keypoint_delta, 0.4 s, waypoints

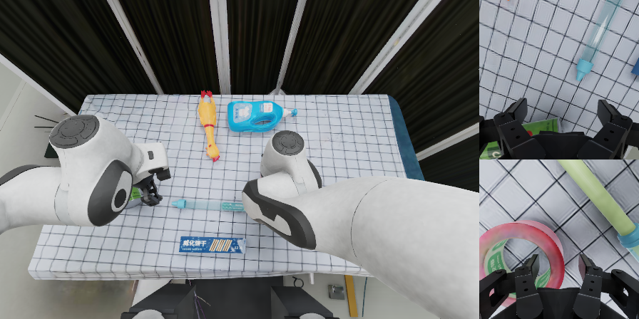R 110 713 188, 1 100 -1, -72 0 -69, 50. L -249 595 150, 0 100 -1, 32 -1 -95, 85. Camera 753, 1 93 36, 100 -1 0

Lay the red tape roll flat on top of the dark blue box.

R500506501464500467535500536 L500500500501500496498500504
